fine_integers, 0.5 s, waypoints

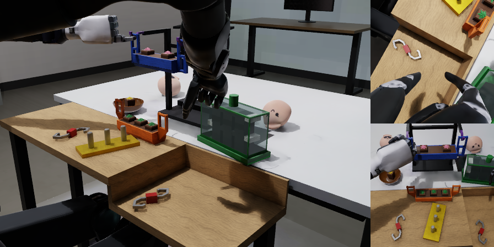R 454 -212 136, -17 38 -91, 87 49 4, 33, tips -4 92 169, -4 143 185, -15 93 120, -33 96 122, -55 97 119. L 539 113 269, 99 1 -15, 1 -100 1, 42, tips -1 106 160, -1 170 167, 8 104 106, 27 105 107, 46 109 110. Camera -155 -801 418, 67 66 -34, 70 -72 -1
45442,-21211,13608,-13902,-24048,-3531,3257,-358,9232,16904,-441,14329,18524,-1546,9283,11966,-3330,9556,12206,-5471,9654,11943,53946,11273,26949,-23832,-236,-20402,4150,-86,10645,15953,-81,17010,16721,836,10377,10618,2710,10489,10687,4571,10938,10960

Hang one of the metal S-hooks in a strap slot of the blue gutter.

42820,-6345,10106,-9836,-27480,-2222,2604,-363,9273,16890,-427,14122,18488,-1546,9283,11966,-3330,9556,12206,-5471,9654,11943,51093,20518,27222,-23428,-2413,-18639,4680,-80,10708,15937,-79,16984,16724,836,10377,10618,2710,10489,10687,4571,10938,10960
